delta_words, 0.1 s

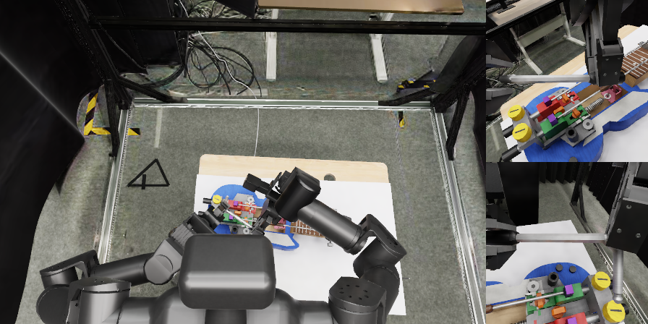R 66 1130 197, -46 74 -49, 20 62 76, 18. L -47 1086 255, 37 73 58, -57 67 -47, 26. Camera 1364, 2 93 36, 100 -2 0

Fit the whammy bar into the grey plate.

R right 0 close 18 L right 3 down 5 away 5 tipaway 0 close 1
